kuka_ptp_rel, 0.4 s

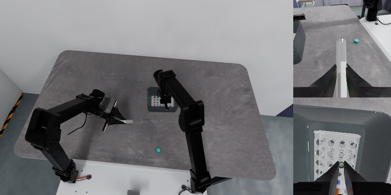R joints 23 135 121 -75 8 106, 433 -138 47, 3 -12 -99, -99 -13 -2, 9. L joints -14 99 58 -39 65 81, 260 75 115, -17 -90 -41, -98 19 -1, 16. Camera -113 -47 942, 54 2 -84, 7 -100 3

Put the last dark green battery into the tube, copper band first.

R: PTP_REL {A1 -0.37, A2 -0.17, A3 3.28, A4 -3.97, A5 0.95, A6 -0.23}
R: GRIP(0.0)
L: GRIP(0.0)
